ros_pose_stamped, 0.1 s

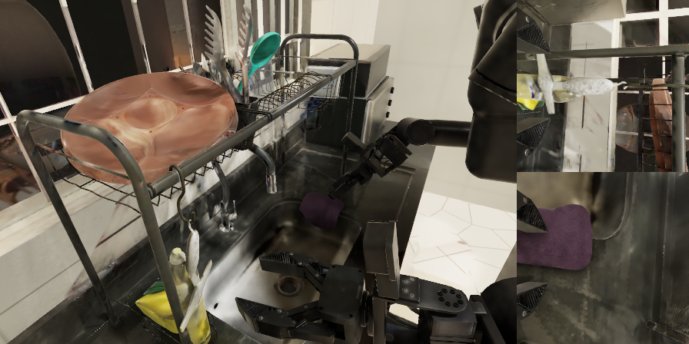R 358 -120 42, 63 7 -77, 11 -99 0, 59. L 267 525 294, 98 14 -16, 14 -99 0, 75. Camera 80 769 666, 48 -72 -51, -84 -54 -4
right_pose: {position: {x: 0.3580, y: -0.1201, z: 0.0419}, orientation: {x: -0.940, y: -0.051, z: -0.336, w: 0.021}}
right_gripper: {position: 0.0595}
left_pose: {position: {x: 0.2667, y: 0.5253, z: 0.2938}, orientation: {x: -0.761, y: -0.055, z: -0.645, w: 0.044}}
left_gripper: {position: 0.0753}

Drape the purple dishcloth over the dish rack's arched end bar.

right_pose: {position: {x: 0.3681, y: -0.1180, z: 0.0340}, orientation: {x: -0.940, y: -0.048, z: -0.336, w: 0.017}}
right_gripper: {position: 0.0593}
left_pose: {position: {x: 0.2667, y: 0.5254, z: 0.2938}, orientation: {x: -0.761, y: -0.054, z: -0.645, w: 0.044}}
left_gripper: {position: 0.0760}
